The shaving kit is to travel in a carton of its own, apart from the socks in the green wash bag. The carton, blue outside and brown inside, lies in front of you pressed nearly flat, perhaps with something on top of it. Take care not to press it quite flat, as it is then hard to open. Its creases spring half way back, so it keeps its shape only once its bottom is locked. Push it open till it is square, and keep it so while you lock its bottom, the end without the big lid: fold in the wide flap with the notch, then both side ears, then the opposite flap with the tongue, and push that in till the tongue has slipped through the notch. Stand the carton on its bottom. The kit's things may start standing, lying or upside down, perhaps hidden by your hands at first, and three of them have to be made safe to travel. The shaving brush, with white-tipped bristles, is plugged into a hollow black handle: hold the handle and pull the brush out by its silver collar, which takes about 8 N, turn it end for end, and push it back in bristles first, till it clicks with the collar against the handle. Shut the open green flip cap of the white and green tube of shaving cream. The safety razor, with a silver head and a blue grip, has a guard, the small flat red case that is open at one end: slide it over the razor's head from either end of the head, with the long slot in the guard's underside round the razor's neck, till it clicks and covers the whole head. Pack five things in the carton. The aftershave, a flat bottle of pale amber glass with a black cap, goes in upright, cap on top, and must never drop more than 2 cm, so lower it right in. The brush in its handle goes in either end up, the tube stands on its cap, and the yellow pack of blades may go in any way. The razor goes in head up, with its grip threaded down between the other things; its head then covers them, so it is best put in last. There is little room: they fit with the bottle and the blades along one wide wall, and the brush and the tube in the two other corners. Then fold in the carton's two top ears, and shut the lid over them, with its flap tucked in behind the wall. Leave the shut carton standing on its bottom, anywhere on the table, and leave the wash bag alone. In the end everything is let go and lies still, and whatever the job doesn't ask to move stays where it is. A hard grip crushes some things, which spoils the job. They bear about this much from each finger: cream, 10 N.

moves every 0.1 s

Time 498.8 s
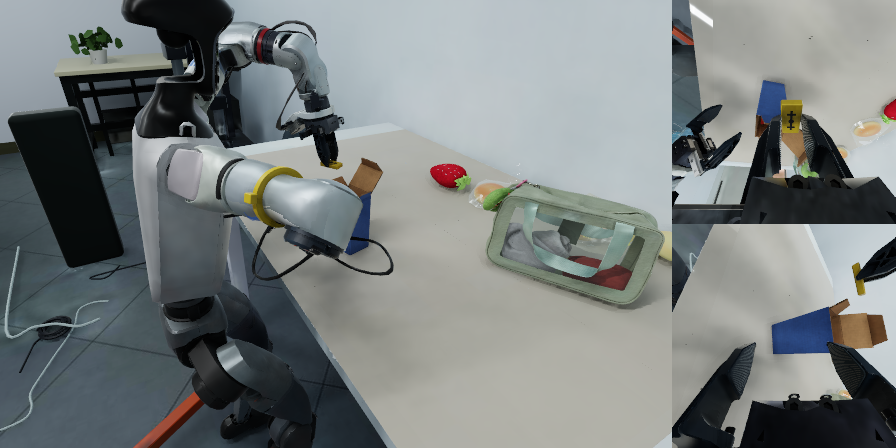C531 R496598416510547588557425534081e499551337 L499582447521598494557493582020e451523462

R497508504513514513500 L506495488499504499490
R498507504513514512500 L507495489500504499490
R497506505514514513500 L507495489500504499490
R498506505514514513500 L507495490500504499490
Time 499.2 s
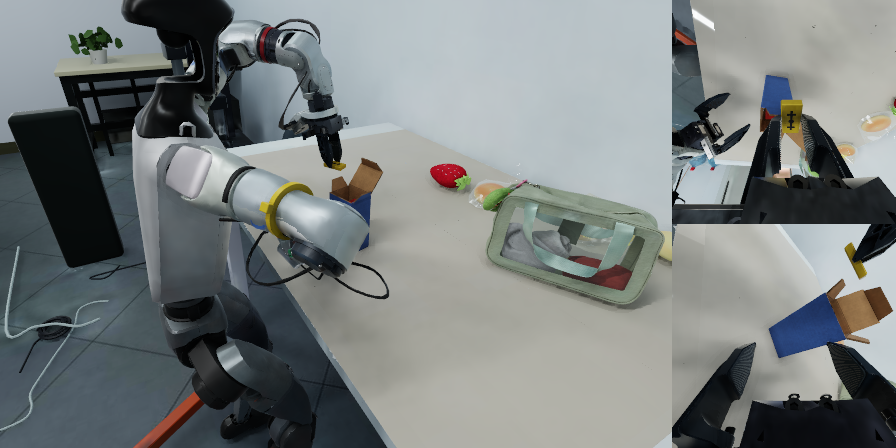C531 R497602417521535591571430511081e501559339 L501581443520598493560493579020e454522460

R498505505514514513500 L507495490500504499490
R498504506514514513500 L507495490500504499490
R498504506514514513500 L507495490500504499490
R499504506515514513500 L506495490500504498490
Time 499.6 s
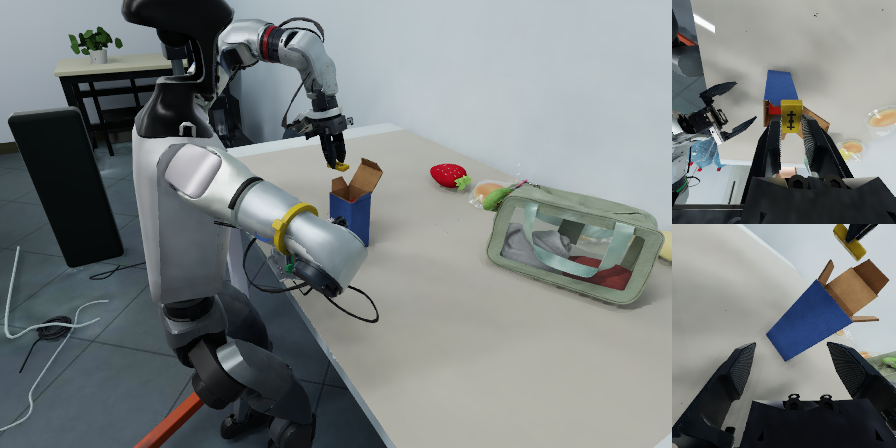C531 R497604419533524591580441487081e501568342 L502580440520598493564493576020e456522458

R499504505515514513500 L506495490500505498490
R499504505515514513500 L506495490500504499490
R499504505515514513500 L506496490500504499490
R499504505515514513500 L506496490500504499490
